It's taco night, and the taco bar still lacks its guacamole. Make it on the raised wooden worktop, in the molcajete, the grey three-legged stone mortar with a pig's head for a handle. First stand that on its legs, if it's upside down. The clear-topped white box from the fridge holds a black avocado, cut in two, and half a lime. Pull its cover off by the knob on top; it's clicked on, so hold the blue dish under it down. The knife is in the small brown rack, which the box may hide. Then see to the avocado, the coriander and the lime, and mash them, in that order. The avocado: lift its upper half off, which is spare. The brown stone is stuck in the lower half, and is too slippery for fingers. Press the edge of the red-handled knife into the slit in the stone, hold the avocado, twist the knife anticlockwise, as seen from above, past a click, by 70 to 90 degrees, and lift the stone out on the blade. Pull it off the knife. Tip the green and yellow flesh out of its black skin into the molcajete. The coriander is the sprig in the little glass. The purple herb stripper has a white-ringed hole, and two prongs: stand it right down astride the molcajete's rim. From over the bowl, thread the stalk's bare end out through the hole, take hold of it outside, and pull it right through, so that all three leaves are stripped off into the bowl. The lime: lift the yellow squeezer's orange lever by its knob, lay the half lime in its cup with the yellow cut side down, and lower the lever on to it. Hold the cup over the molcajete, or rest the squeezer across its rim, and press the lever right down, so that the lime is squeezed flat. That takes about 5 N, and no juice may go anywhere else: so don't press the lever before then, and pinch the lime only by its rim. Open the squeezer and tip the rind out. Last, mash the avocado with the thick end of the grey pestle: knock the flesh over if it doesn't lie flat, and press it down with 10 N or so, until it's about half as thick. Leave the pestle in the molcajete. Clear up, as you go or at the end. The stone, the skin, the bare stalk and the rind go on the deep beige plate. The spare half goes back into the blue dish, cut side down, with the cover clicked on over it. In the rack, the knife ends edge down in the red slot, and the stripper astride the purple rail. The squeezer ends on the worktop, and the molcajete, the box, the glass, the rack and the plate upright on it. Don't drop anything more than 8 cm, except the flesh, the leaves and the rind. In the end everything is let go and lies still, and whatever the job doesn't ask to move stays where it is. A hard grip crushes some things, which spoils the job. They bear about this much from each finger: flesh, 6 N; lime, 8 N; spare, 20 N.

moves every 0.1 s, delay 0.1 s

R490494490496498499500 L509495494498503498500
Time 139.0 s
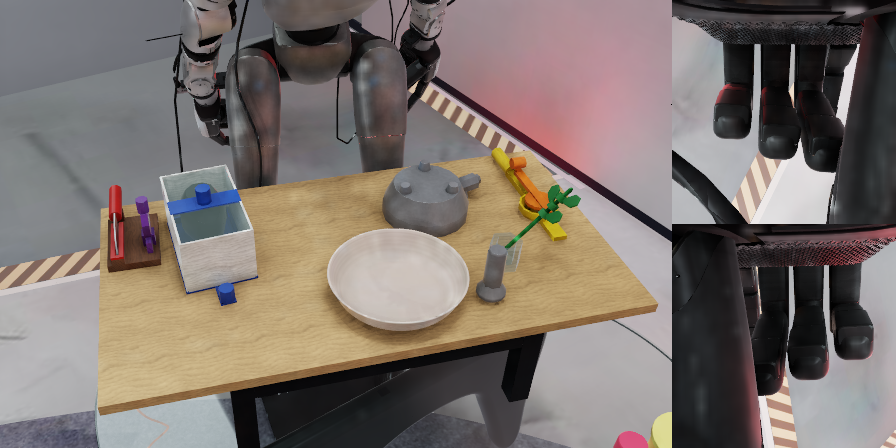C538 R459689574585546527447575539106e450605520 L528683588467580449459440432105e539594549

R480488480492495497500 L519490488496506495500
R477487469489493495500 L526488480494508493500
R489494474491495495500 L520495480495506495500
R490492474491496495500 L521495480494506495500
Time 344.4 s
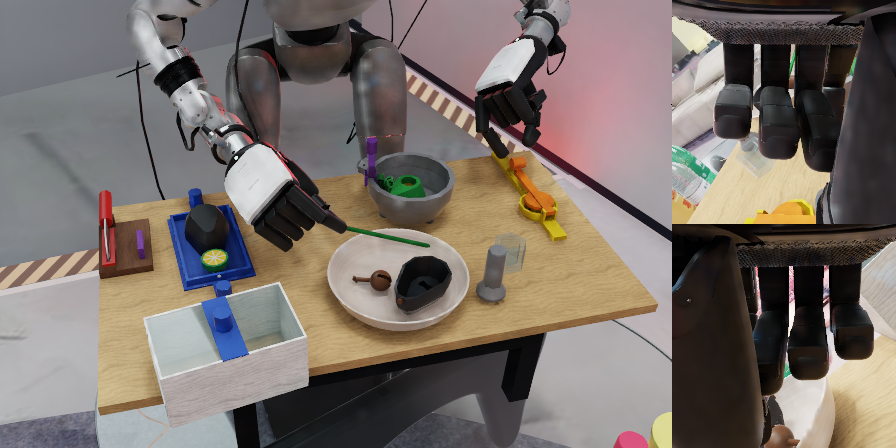C538 R502650443583556494516466408005e434605503 L574651501515598485585495553037e573570536

R509500494 L505504505504504499505
R507501495 L505505505504505499505
R506502495498499500500 L505506506505506499505
R505502496 L505506507504506499505
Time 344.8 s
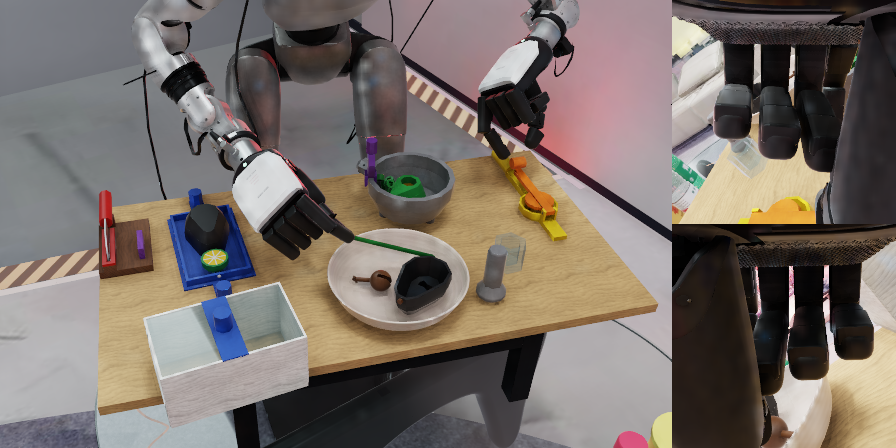C538 R503654442581558495518466408005e436607501 L575652501514598487588493547037e574570534

R506501496 L504505507504506499505
R506501496 L505505507504505499505
R506500495 L505505507505505499505
R505498496 L505504506504503499505
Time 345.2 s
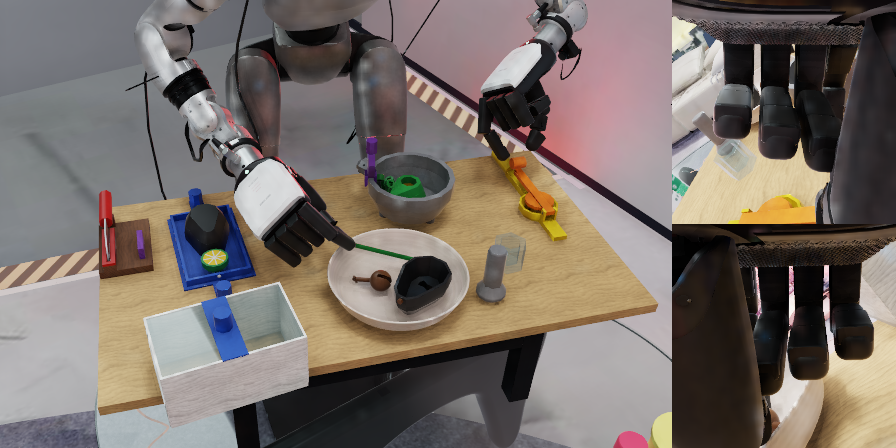C538 R504656441581559495518466408005e437609501 L576654502514598489591492540037e575571533

R505496498 L504502505503501499505
R505495498 L504501504501500499505
R505495498 L504501503501500499505
R505495499499499499530 L503501502501500499505
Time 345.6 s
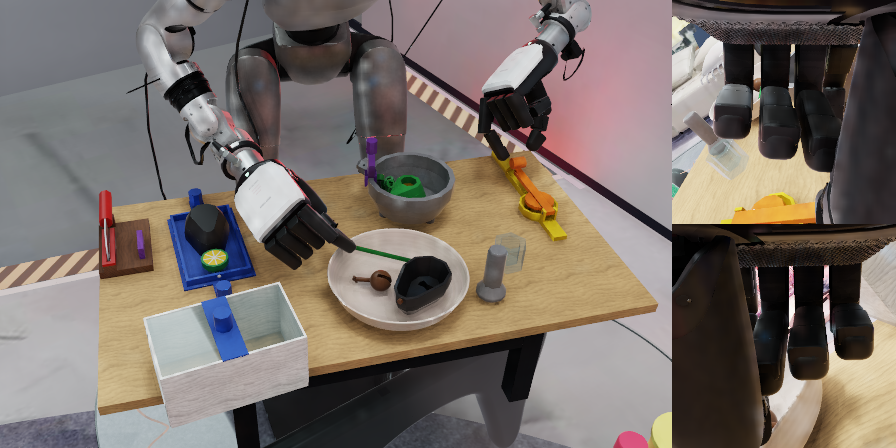C538 R504656441581558494518466408005e437609500 L576654502514599490592491539037e575571532

R505495498499499499530 L501501502501500499505
R504495498499499499517 L501500501500500500505
R502495497499500499506 L501500501500499499505
R501496498499500500505 L500500500500500500505
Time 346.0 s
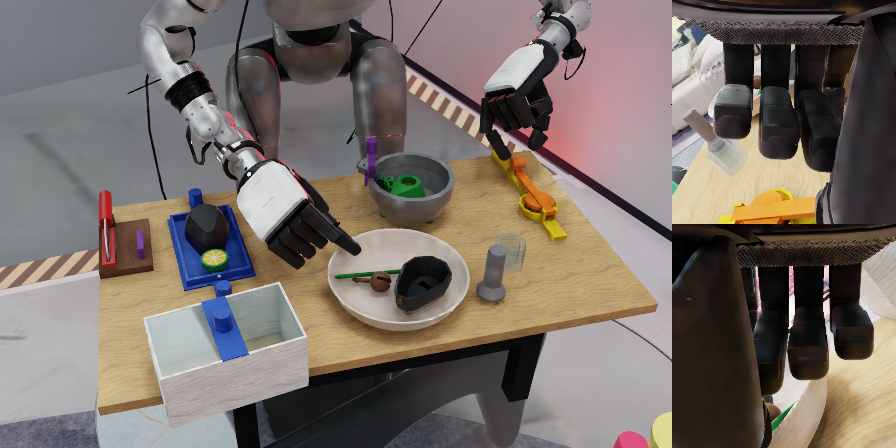C538 R505656441581558495519466408019e437609500 L577654503514599491592490539037e575571532

R500498498499501500505 L500500500500500500505
R499499498499501500505 L500500499500500500505
R499500499500500500505 L500500500500500500505
L500500500500500500505
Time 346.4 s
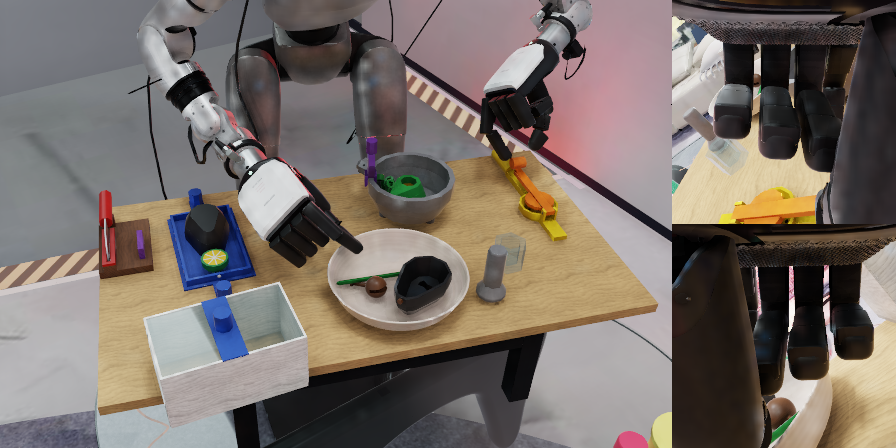C538 R505655441581558495519465408020e437609500 L577654503515599491591490539037e575571532

L500500500500500500505
L500500500500500500505
L500500499500500500505
R501489500501496501500 L500502500
R503477499501492502500 L500504499
R505475497502486503500 L500505500
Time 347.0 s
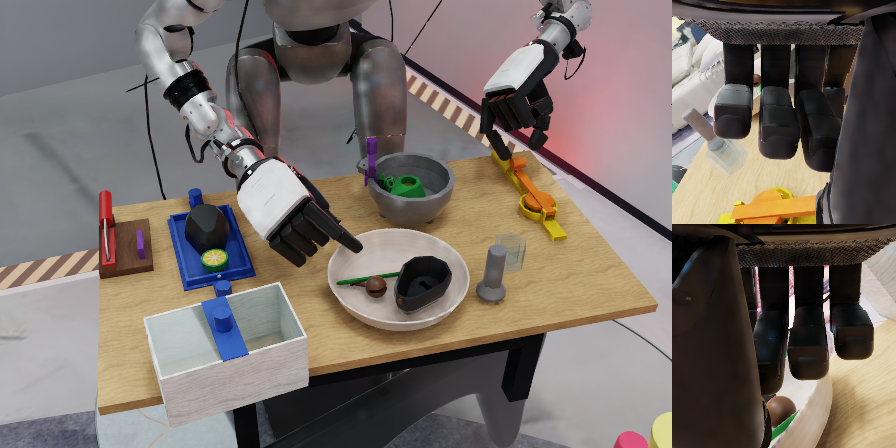C538 R505654441580559498523466409020e436608499 L577654502514599491592490539037e575571532

R507480494502482503500 L500505502
R507487497503479504508 L501505503
R507487500503479504507 L501504502
R506488503504479504515 L501504502
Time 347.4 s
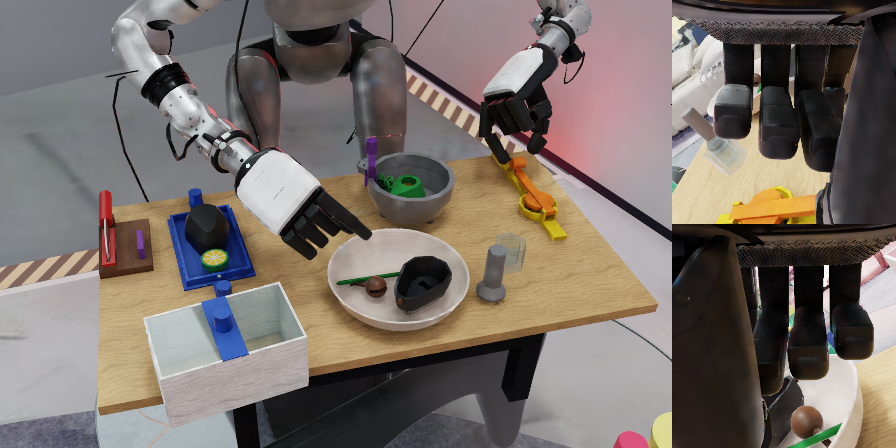C538 R508648441574564521548471417022e431604489 L577656502514599491592490539037e575573533

R504489504504480504514 L500504501
R504489506504480504511 L500504501
R504488508504480504507 L500504502
R504489511504480504506 L501505502
